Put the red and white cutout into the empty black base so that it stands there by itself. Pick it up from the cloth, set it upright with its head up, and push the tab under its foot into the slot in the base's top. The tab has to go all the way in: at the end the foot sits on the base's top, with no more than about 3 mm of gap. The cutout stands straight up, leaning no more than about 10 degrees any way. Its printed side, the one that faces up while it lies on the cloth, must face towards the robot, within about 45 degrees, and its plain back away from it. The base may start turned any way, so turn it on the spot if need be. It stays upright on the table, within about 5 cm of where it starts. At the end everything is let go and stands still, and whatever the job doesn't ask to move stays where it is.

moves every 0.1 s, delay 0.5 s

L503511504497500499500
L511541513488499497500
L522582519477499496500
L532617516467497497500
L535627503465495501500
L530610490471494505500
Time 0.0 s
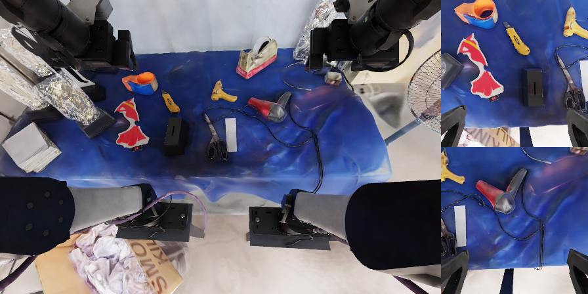C561 R556562331503589545600500493090 L441562337502589546600501493090

L518574489483493507500
L506535496494493505500
L499510503501494503500
L496501503502496502500
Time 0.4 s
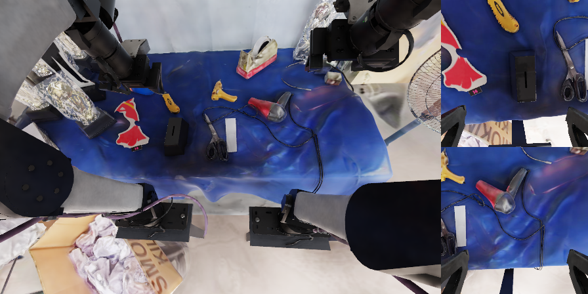C561 R556562331503589545600500493090 L451595338506599512599495491090

L496501499500497502500
L497501496499498502500
L497501495498498502500
L497501495
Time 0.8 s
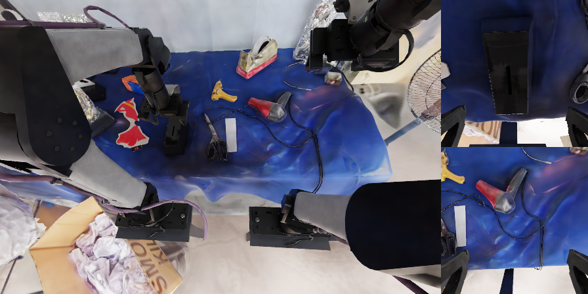C561 R556562331503589545600500493090 L457613336502600498600498494090

L498501495
L499501495
L499501496
L500500497
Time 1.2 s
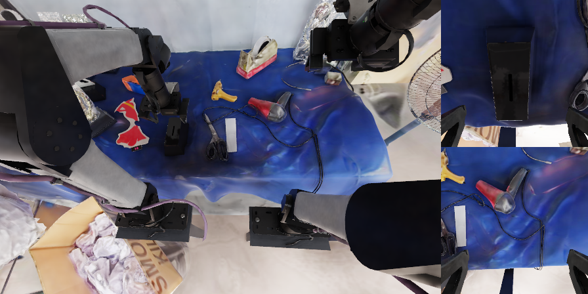C561 R556562331503589545600500493090 L457613336501600499600499496090

hold
hold
hold
hold
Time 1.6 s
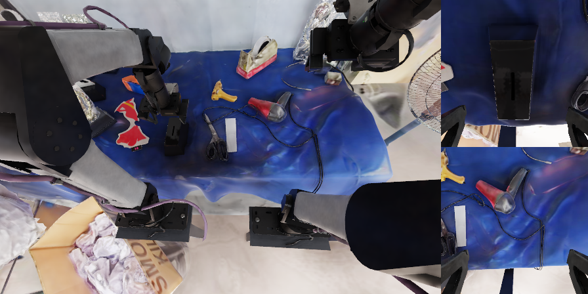C561 R556562331503589545600500493090 L456613336500600498600500497090

L499515501500501500495
L498530502500501500495
L498535503501501500492
L499536508502501500490
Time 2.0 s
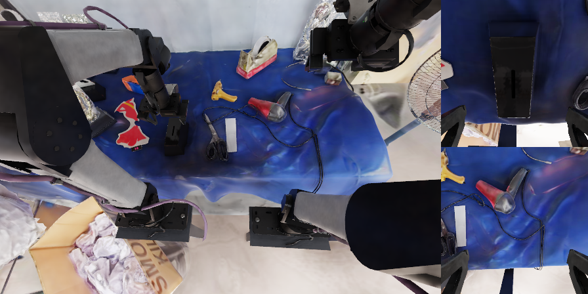C561 R556562331503589545600500493090 L456613335500600497600500497090

L499535513504501499491
L499525514505501499491
L499515513504501499494
L500505512504501499500
L500502510503501499500
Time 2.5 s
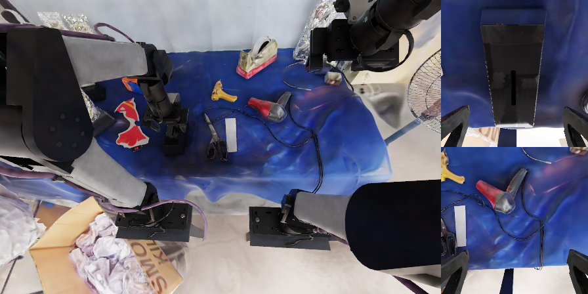C561 R556562331503589545600500493090 L456622332499600494600500497078

L500502508
L499502507
L500502506502501500495
L500500505502501500495
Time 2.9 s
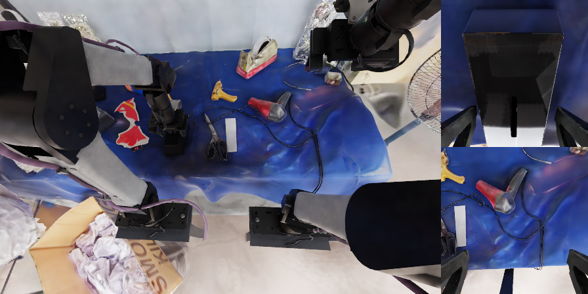C561 R556562331503589545600500493090 L456628334500600496600500497070

L501499504501501500490
L501499502500501500490
L501499501500500500490
L501499501500500500490
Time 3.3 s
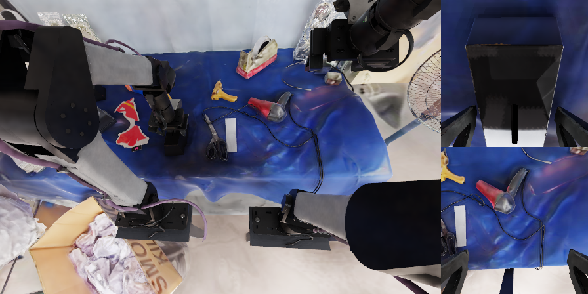C561 R556562331503589545600500493090 L455629335500600497600500497067

L501499501500500500495
L501499501500500500495
L501499501500516500495
L500499501500531500505
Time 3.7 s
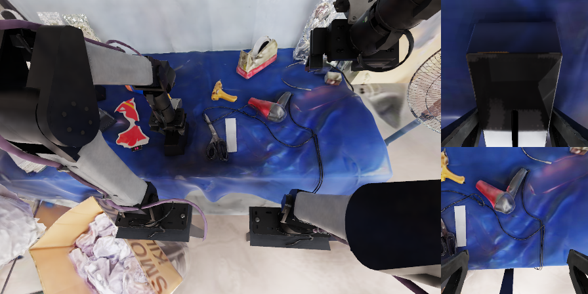C561 R556562331503589545600500493090 L455629335500600497600500496058

L500499500501544500500
L500499500501550500500
L501499500500553499500
L501499500500555499500
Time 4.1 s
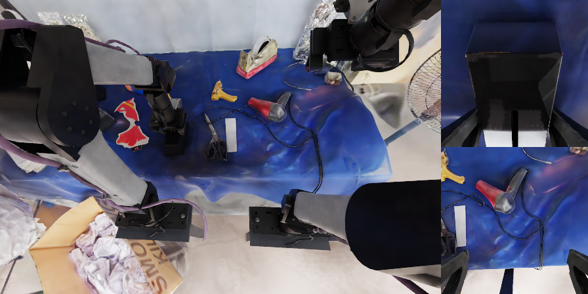C561 R556562331503589545600500493090 L455629335500600497600500494057

L501499499500556499500
L501499499500557499500
L501499499500557499500
L501499499500557499500
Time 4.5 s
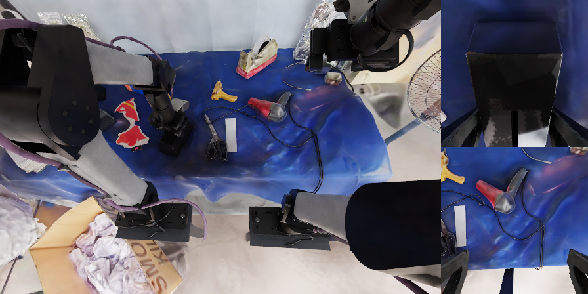C561 R556562331503589545600500493090 L455629335498600497588500453058

L501499499500541499500
L502499499500526499500
L502499499500513499500
L502499499500507499500
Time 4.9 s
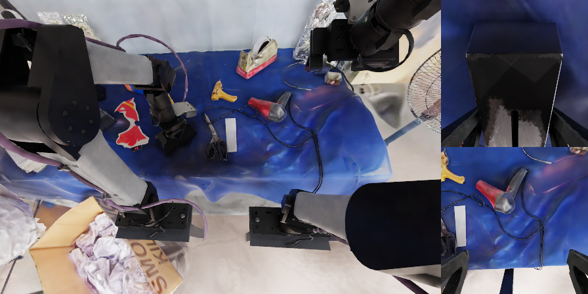C561 R556562331503589545600500493090 L454629336497600498551500414057

L501499499500503499517
L501499498500502499517
L502499499500501499511
L502499499
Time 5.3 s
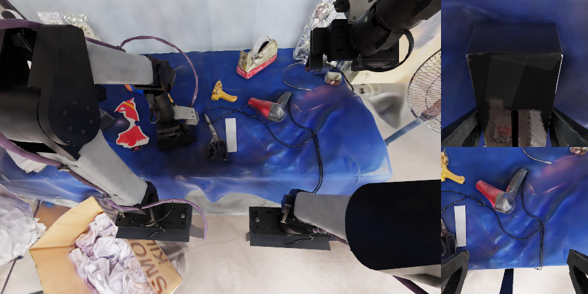C561 R556562331503589545600500493090 L454629336497600499521499402057

L501499499
hold
L501483499
L501467499
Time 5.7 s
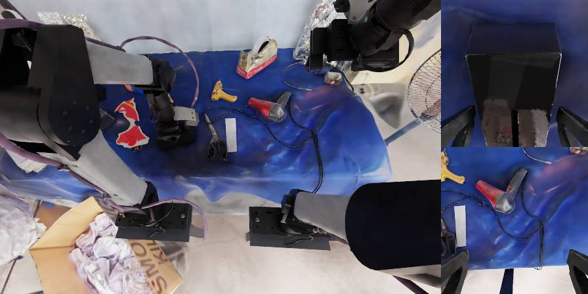C561 R556562331503589545600500493090 L454629336497600499518499402073

L501452499
L501446497
L500464491
L500484487495499500500
L500498486494499500500
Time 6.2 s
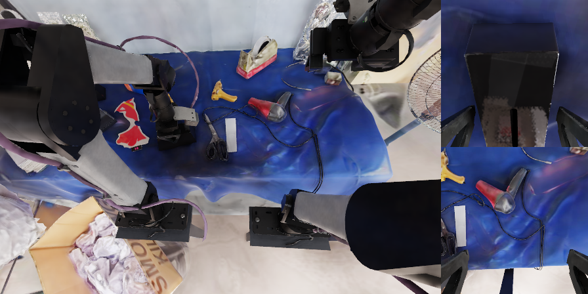C561 R556562331503589545600500493090 L454626336497600499518499402073

L500501490496499500500
L500501494
L500501495
L500501496
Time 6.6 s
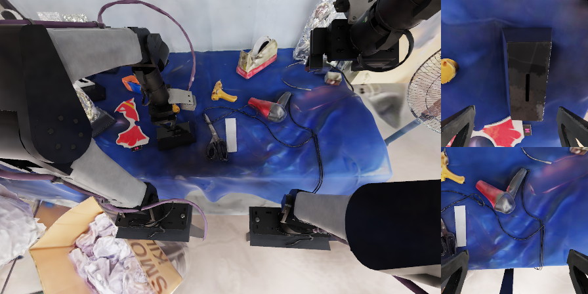C561 R556562331503589545600500493090 L454612339498600503518503402073

L500501497
L500501497
L500501498
L500501498
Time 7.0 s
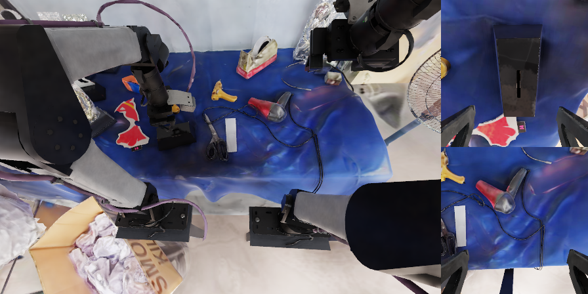C561 R556562331503589545600500493090 L454612337498600500518501402073

hold
hold
hold
hold
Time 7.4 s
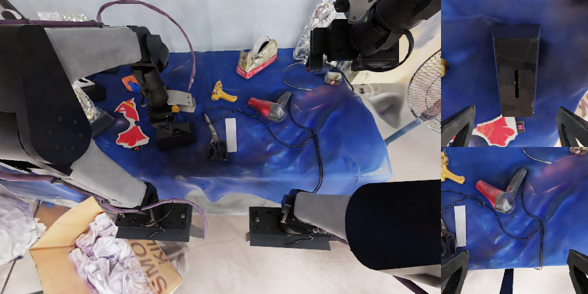C561 R556562331503589545600500493090 L454612336498600499518500402073

hold
hold
L499500502500499500500
L496501505500494500500
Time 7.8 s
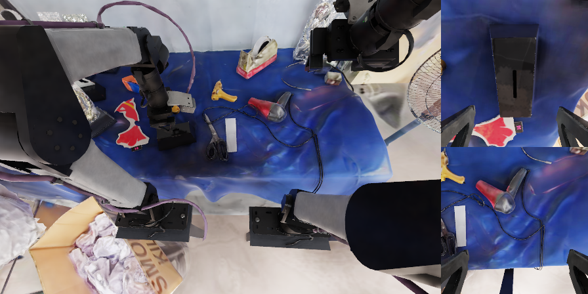C561 R556562331503589545600500493090 L454612336498600499518500402073

L491501510501486500500
L484503516501477499500
L477504524502469499500
L472506531503462499500
L468508534504457499500
L464510535504453499500
L459510535505449499500
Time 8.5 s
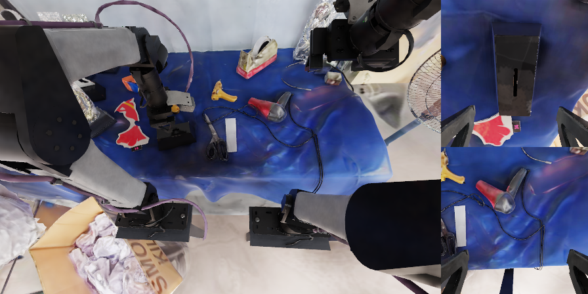C561 R556562331503589545600500493090 L452612336498600499528500404073

L455511535505447499500
L453512533505446499500
L452513531505447499500
L452513527505449499500
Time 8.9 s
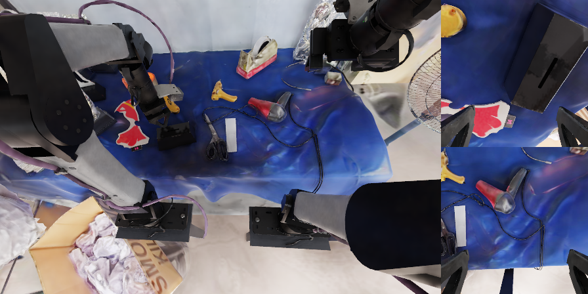C561 R556562331503589545600500493090 L442614343499600500564500423073

L453513524505453500500
L457512520505458500500
L462511518505464500500
L469510515504471500500
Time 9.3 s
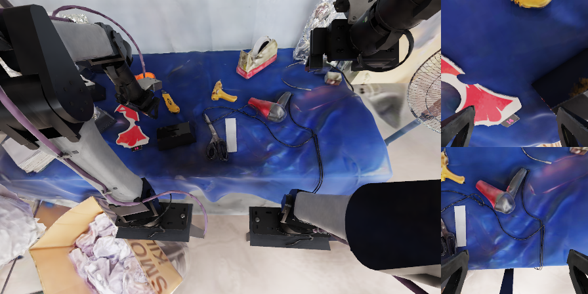C561 R556562331503589545600500493090 L429617351500600502594501467073

L477508514503480501500
L485506512503488501500
L490505511502494501500
L492504510501497501500
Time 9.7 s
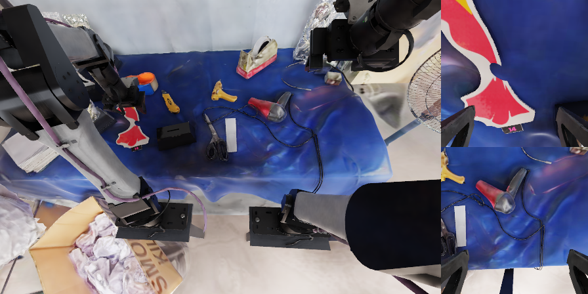C561 R556562331503589545600500493090 L417620354500600504599500511073

L491504509501498502500
L492505508
L492506507
L492505506
